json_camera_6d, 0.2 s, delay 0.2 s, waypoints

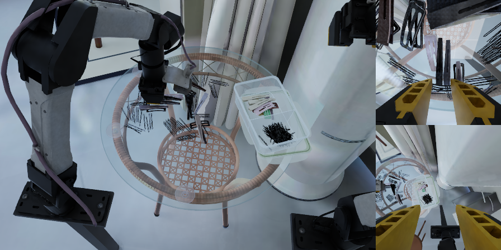R 312 -156 564, 7 11 99, 99 7 -8, 60. L -88 -85 856, -2 55 84, -8 83 -55, 32. Camera 695, 0 -55 -84
{"right": {"position": [0.312, -0.156, 0.564], "rotation": [0.083, -0.991, 0.103, 0.994, 0.075, -0.080], "gripper": 0.060}, "left": {"position": [-0.088, -0.085, 0.856], "rotation": [0.996, 0.080, -0.030, -0.083, 0.832, -0.548], "gripper": 0.032}}

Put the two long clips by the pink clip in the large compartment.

{"right": {"position": [0.311, -0.155, 0.564], "rotation": [0.084, -0.992, 0.098, 0.994, 0.076, -0.082], "gripper": 0.060}, "left": {"position": [-0.089, -0.078, 0.862], "rotation": [0.996, 0.080, -0.033, -0.085, 0.825, -0.558], "gripper": 0.033}}
